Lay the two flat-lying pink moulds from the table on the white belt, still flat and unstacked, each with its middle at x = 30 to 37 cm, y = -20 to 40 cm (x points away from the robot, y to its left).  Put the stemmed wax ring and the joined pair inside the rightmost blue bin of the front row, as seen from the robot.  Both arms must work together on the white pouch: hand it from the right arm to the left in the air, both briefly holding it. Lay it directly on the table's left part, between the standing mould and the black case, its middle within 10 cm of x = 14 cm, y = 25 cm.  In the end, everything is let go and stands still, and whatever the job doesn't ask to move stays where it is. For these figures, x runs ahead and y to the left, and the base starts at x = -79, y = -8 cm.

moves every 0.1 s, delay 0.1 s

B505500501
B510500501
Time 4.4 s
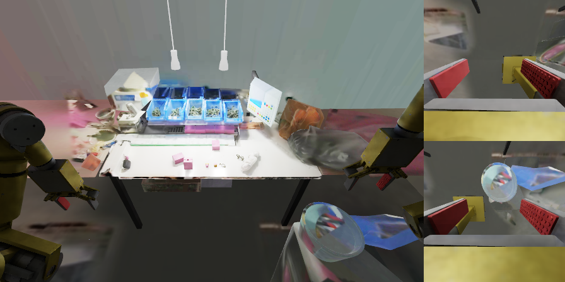C541 R609629337501600498600499500084e637599304 L396654336504600499600496499085e383624292 E500541

B515500500
B518500500
B519501500
B519501500
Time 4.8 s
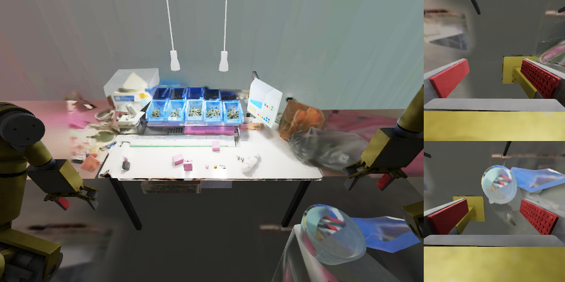C541 R608622339501600498600499499084e636592305 L395647340504600499600496498085e382618296 E500541

B519501500
B519501500
B519501500
B520501500
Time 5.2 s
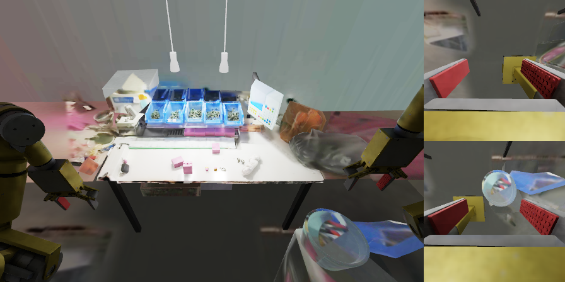C541 R610622339501600498600499499084e637593305 L396647339504600499600496499085e383618295 E500541

B520501500
B520502500
B519502500
B519502500
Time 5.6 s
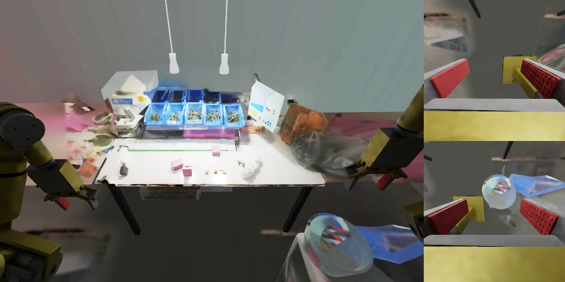C542 R610624339501600498600499500084e638595305 L397649337504600499600496499085e384620293 E500541

B519501500
B519501500
B519501500
B519501500
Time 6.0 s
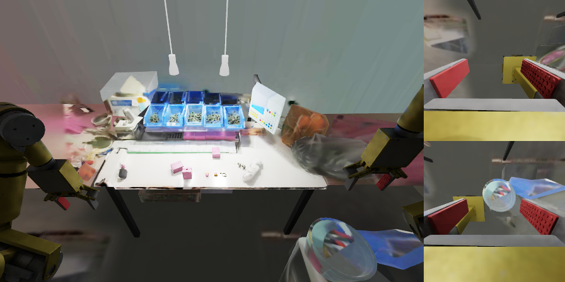C541 R607623334501600498600499499084e635593301 L394648334504600499600496499085e381618290 E500541

B519502500
B519502500
B519502500
B519501500
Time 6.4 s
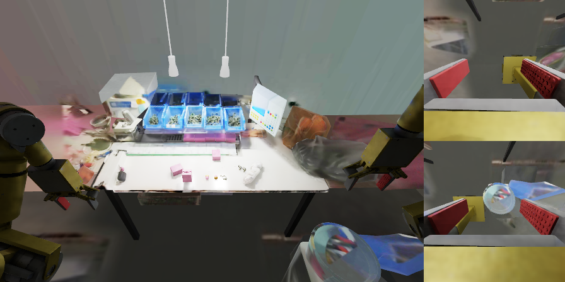C541 R608623339501600498600499500084e637593306 L395647337504600499600496500085e383618293 E500541

B520501500
B520501500
B520501500
B519502500
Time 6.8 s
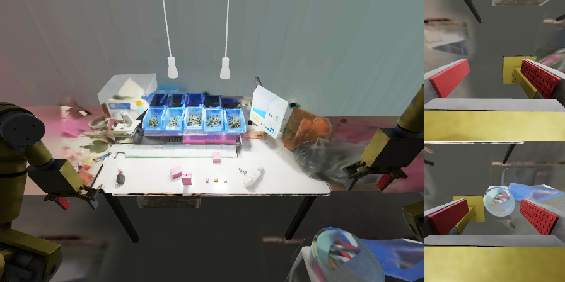C541 R608624340501600498600499500084e636595307 L395649339504600499600496500085e382620294 E500541

B519502500
B519502500
B519501500
B519501500
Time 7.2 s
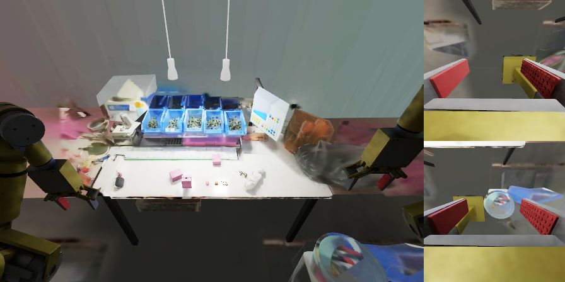C541 R612625337501600498600499500084e640596304 L398650336504600499600496499085e386621292 E500541

B519501500
B519501500
B519502500
B519502500
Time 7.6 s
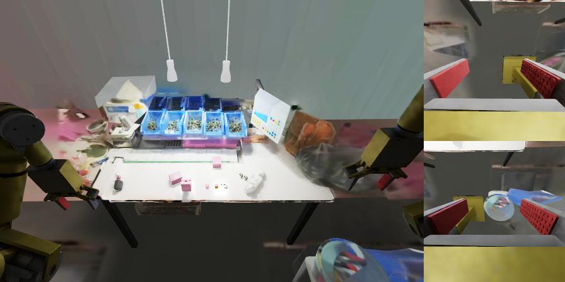C541 R606624339501600498600499499084e634594305 L393649340504600499600496498085e380619296 E500541

B519502500
B520501500
B520501500
B520501500
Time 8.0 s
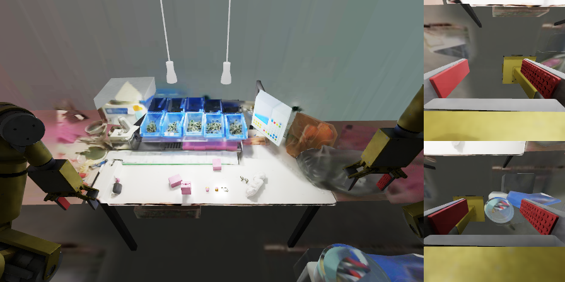C541 R607626341501600498600499500084e635597308 L394651341504600499600496499085e381622296 E500541

B519501500
B519502500
B519502500
B519502500
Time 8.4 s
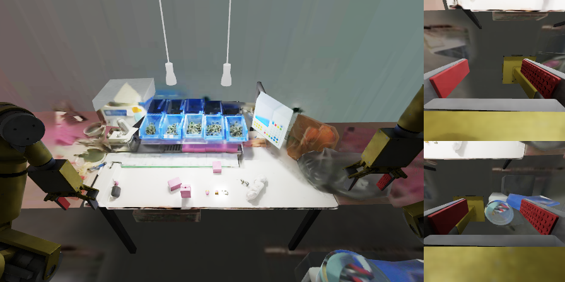C541 R610624338501600498600499499084e638594305 L397649338504600499600496499085e384619294 E500541

B519502500
B519501500
B519501500
B519501500
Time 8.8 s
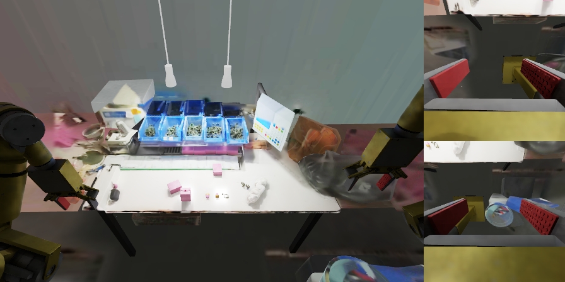C541 R612623340501600498600499499084e640593306 L398648339504600499600496499085e385618295 E500541

B519501500
B520501500
B520502500
B520502500
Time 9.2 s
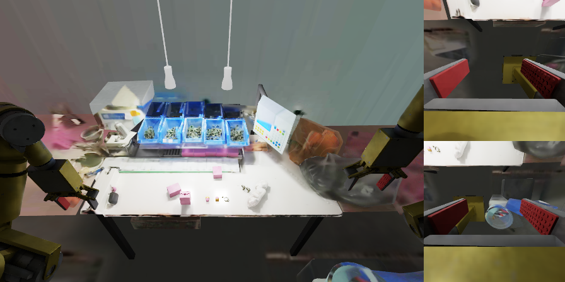C541 R608625339501600498600499499084e636595306 L395650340504600499600496499085e382620295 E500541

B519502500
B519502500
B519501500
B519501500
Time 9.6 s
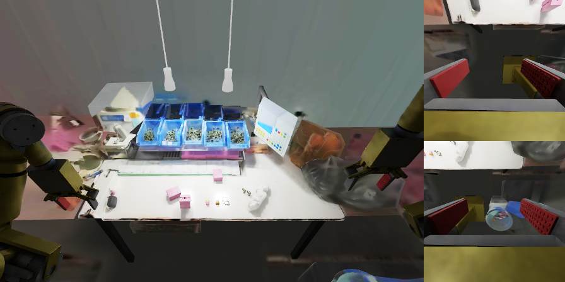C541 R609624340501600498600499499084e637594306 L396649339504600499600496499085e383619295 E500541

B519501500
B519501500
B519502500
B519502500
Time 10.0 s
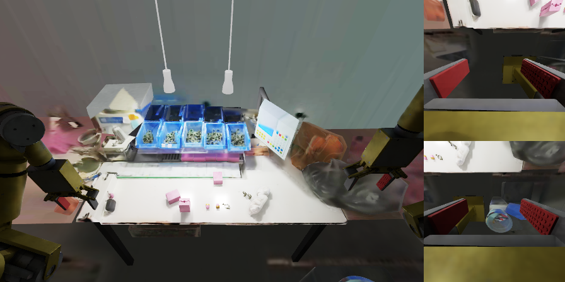C541 R608625337501600498600499500084e636595303 L394650335504600499600496500085e382621290 E500541

B519502500
B520501500
B520501500
B520501500
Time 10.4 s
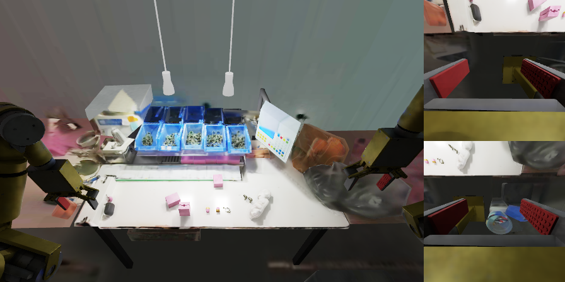C541 R608626336501600498600499499084e636596303 L395651337504600499600496499085e382621292 E500541

B519501500
B519502500
B519502500
B519502500
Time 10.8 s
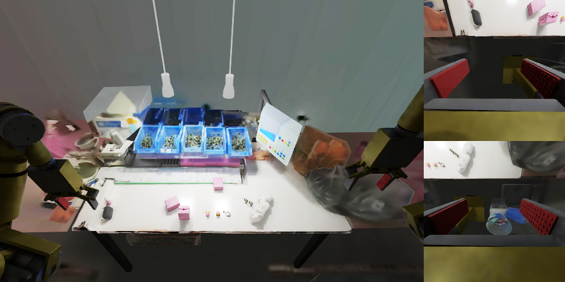C541 R608624338501600498600499500084e637594304 L395649337504600499600496499085e382619293 E500541

B519501500
B519501500
B519501500
B519501500
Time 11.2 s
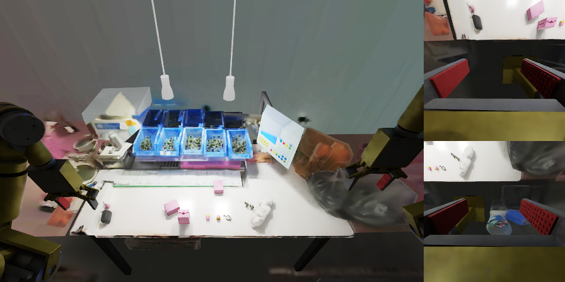C541 R609625338501600498600499499084e637595305 L396650338504600499600496499085e383621294 E500541

B519502500
B519502500
B520502500
B520501500
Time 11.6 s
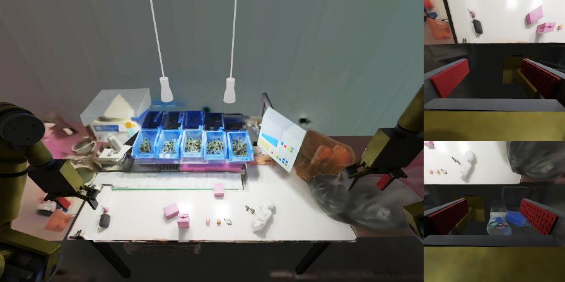C541 R613624336501600498600499499084e640594302 L399649337504600499600496499085e386619292 E500541

B520501500
B519501500
B519501500
B519502500
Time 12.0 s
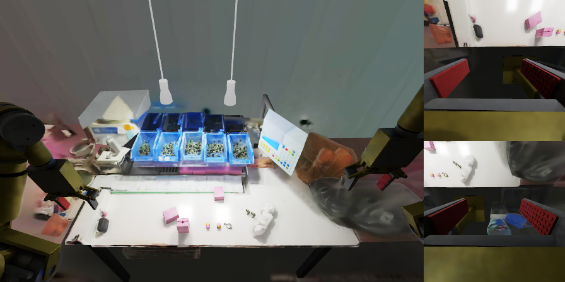C542 R610624334501600498600499499084e638595300 L397649335504600499600496498085e384620291 E500541

B519502500
B519502500
B519501500
B519501500
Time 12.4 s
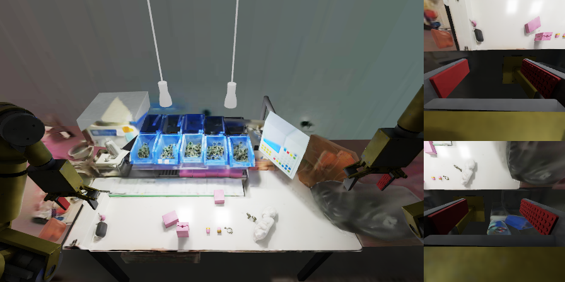C541 R609624332501600498600499499084e637595298 L396649332504600499600496499085e383620288 E500541

B519501500
B519501500
B520502500
B520502500
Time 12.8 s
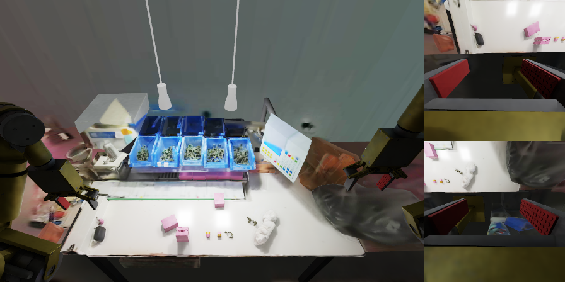C541 R611627338501600498600499498084e638598305 L397652340504600499600496498085e384623296 E500541

B520502500
B519502500
B519501500
B519501500
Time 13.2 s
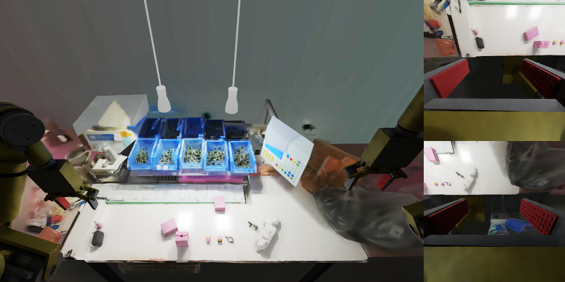C541 R608628335501600498600499499084e636598302 L395653337504600499600496498085e382624292 E500541

B519501500
B519501500
B519501500
B519502500
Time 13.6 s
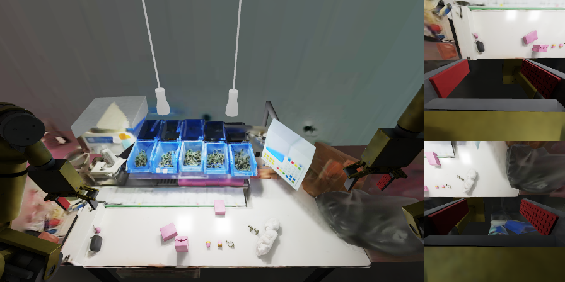C541 R608627338501600498600499500084e636598304 L394652337504600499600496499085e382623293 E500541

B519502500
B519502500
B519502500
B520501500
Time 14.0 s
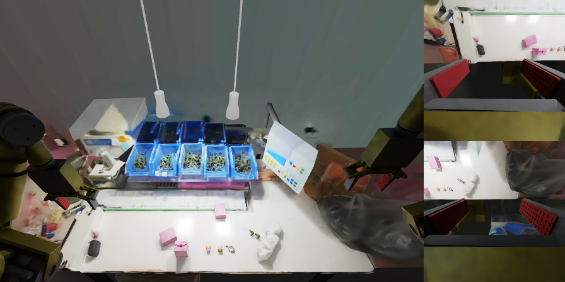C541 R610626338501600498600499500084e639597304 L397651337504600499600496499085e384622293 E500541

B520501500
B520501500
B519501500
B519502500
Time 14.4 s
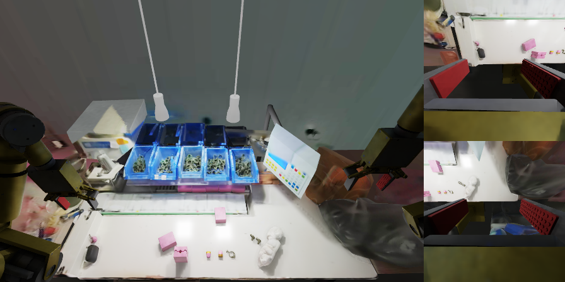C541 R605623338501600498600499499084e633594304 L391648339504600499600496498085e378619295 E500541

B519502500
B519502500
B519501500
B519501500
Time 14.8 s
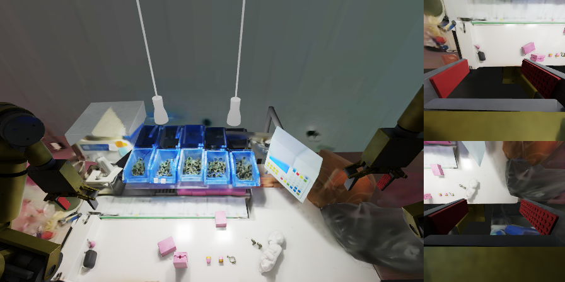C541 R609622341501600498600499499084e637592307 L396647342504600499600496498085e383617298 E500541

B519501500
B519501500
B519502500
B519502500
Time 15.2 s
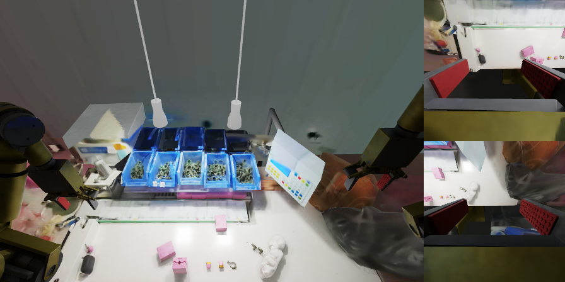C541 R609626340501600498600499500084e637596307 L396651338504600499600496500085e383622294 E500541

B520502500
B520501500
B515501500
B509501500
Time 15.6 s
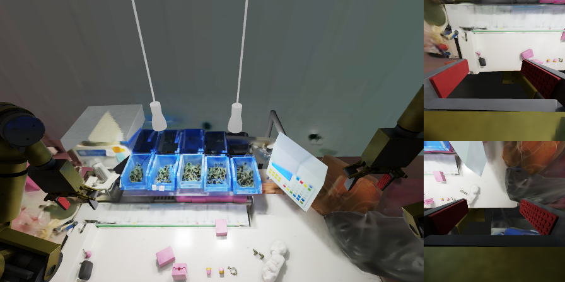C541 R610624336501600498600499499084e638595302 L397649337504600499600496499085e384620292 E500541

hold
hold
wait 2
L506510499502498501500
L513520498504496502500
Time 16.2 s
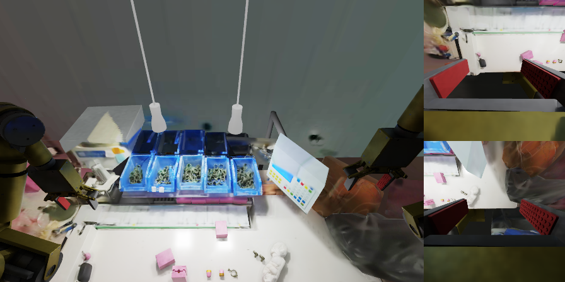C541 R610625336501600498600499500084e638596302 L397651334503600500600497500085e385622289 E500541

L521533494505494503500
L527542493507493504500
L531548491508492505500
L533551490508491505500
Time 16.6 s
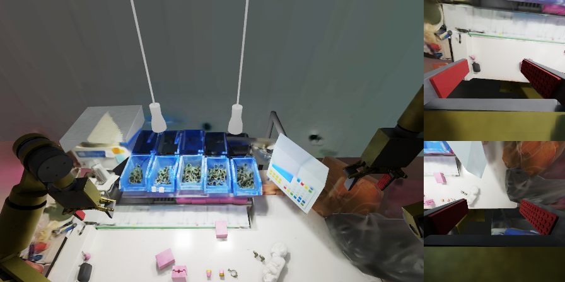C541 R610625336501600498600499500084e638596302 L407666333497599511599502511085e389632277 E500541

L534551489508492503500
L533551489509492503500e519522448
L534550489509492504500e522518450
L536548489509492503500
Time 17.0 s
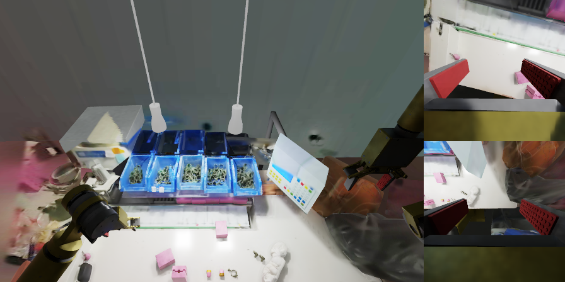C541 R610625336501600498600499500084e638596302 L421687331489596525596504526085e397642256 E500541

L541543487510492503500
L546539486510491503500
L547530487509492502500
L546523488509494501500
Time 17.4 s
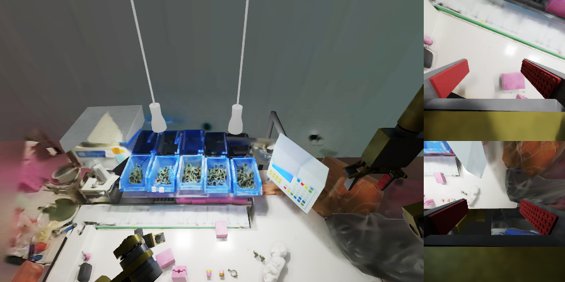C541 R610625336501600498600499500084e638596302 L439705327481591538591503541085e406646242 E500541

L535515491507496501500
L524509494504497501500
L512504498
L503501499
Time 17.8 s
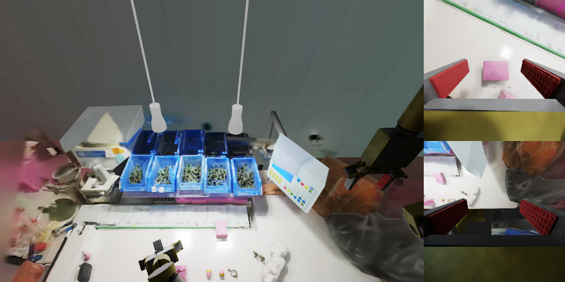C541 R610625336501600498600499500084e638596302 L453711324477587544588500547085e415645237 E500541

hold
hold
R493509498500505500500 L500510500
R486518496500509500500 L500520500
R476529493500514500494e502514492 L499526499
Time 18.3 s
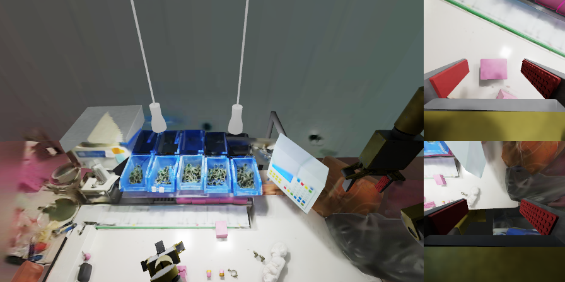C541 R608628335501600498600499494084e637598302 L454714324477586545589499547085e415645237 E500541

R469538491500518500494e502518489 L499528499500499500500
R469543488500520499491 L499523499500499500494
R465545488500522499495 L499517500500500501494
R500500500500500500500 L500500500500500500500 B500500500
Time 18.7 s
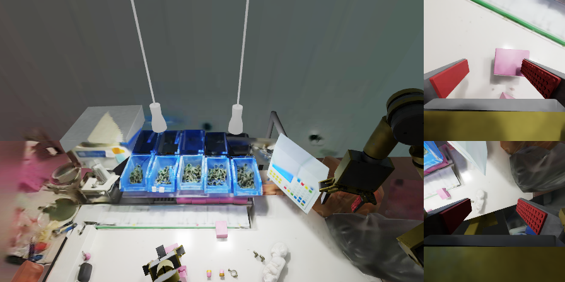C541 R595644332501600499593498464075e635607298 L453721324477586545588498548083e415645237 E500541

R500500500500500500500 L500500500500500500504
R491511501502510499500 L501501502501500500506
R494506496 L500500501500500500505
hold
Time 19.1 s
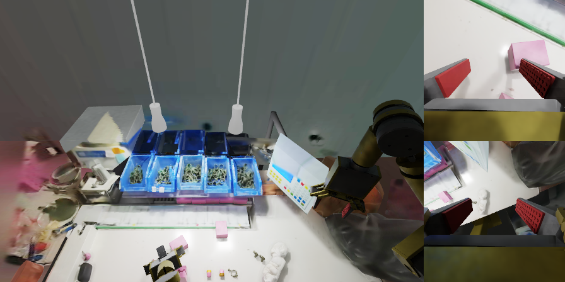C541 R592647331501600499592499460074e632610297 L454721324477586545588498548081e414645237 E500541

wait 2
L500490500
L500480500
L508474507498498498500
L514470514496496497500
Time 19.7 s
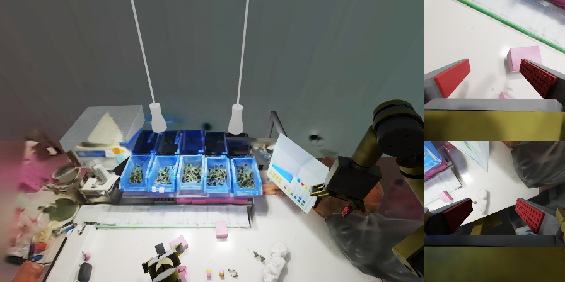C541 R592647331501600499592499460074e632610297 L454715325476586544587499549082e416645239 E500541

L521484523494494496500
L527500529492492495500
L522501524494494497500
L515500518496496498500e505488539
